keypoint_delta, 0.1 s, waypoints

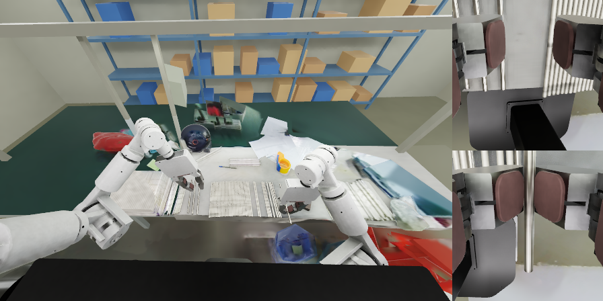R 307 811 325, 0 100 0, 100 0 -2, 16. L -173 767 444, 26 97 1, 97 -26 2, 50. Base. Camera 886, -1 73 69, 100 1 0

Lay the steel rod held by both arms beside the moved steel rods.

R500500502505500497496500497 L500500499495502502504499501
